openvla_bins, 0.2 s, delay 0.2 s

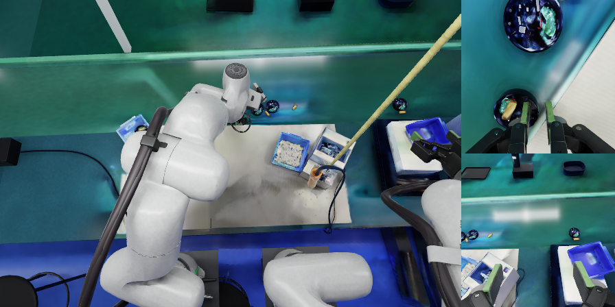R 539 -53 785, -3 -60 80, 100 -4 1, 91. L 24 -140 1210, 2 33 94, 53 80 -29, 24. Camera 1114, -2 -33 -95

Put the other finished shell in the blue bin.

128 128 128 128 128 128 255 128 128 128 128 128 128 58
